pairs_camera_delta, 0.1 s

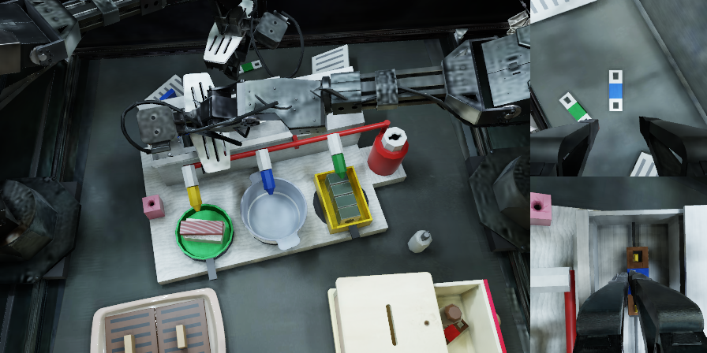R -140 -69 754, -57 13 81, -22 -98 0, 0. L -54 -222 896, 19 46 87, -33 86 -38, 40. Camera 805, -2 -42 -91

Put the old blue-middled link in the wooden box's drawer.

R: position x=+0 y=-6 z=+13 rotation rx=+0.3 ry=+1.1 rz=+0.3 | L: position x=+0 y=+0 z=+0 rotation rx=+0.0 ry=+0.0 rz=+0.0
